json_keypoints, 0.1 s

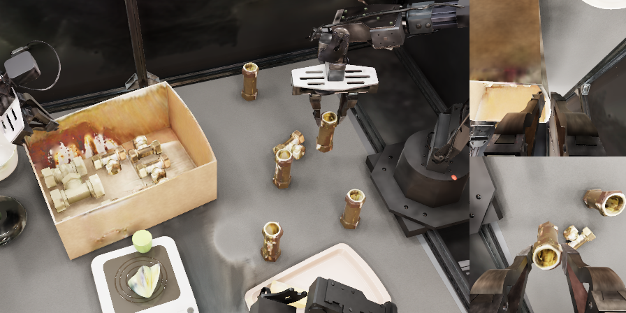R 126 -301 126, -1 0 -100, 26 97 0, 29. L 271 194 122, 14 -67 -73, 98 19 1, 6. Camera -609 108 1022, 61 -19 -77, -29 -96 0
{"right": {"points": [126.6, -301.5, 246.4, 119.6, -325.4, 126.4, 132.2, -277.6, 126.4]}, "left": {"points": [254.2, 274.7, 209.8, 283.1, 196.6, 122.4, 258.0, 191.7, 122.3]}}

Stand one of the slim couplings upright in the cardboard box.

{"right": {"points": [127.2, -299.9, 248.1, 123.9, -309.6, 128.1, 129.1, -290.2, 128.1]}, "left": {"points": [254.6, 276.3, 205.7, 279.5, 199.3, 116.6, 259.8, 195.6, 116.5]}}
